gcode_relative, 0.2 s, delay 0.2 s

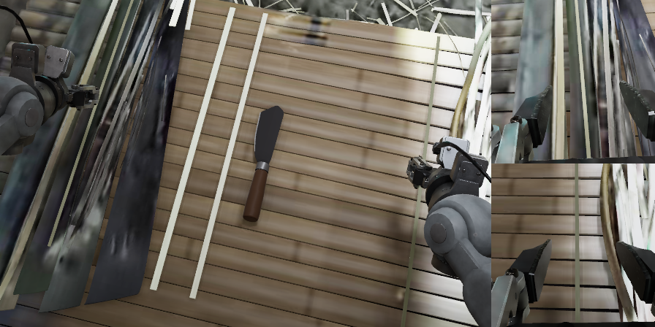R 709 -235 113, 67 0 -74, 0 -100 0, 59. L 714 402 126, 60 1 -80, 2 -100 0, 59. Camera 112 -32 1223, 43 9 -90, 21 -98 0

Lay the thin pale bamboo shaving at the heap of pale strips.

T1 G91 G1 X0.0 Y0.0 Z0.0 A0.0 B0.0 C0.0 S59.6
T2 G91 G1 X0.0 Y0.0 Z0.0 A0.0 B0.0 C0.0 S59.7
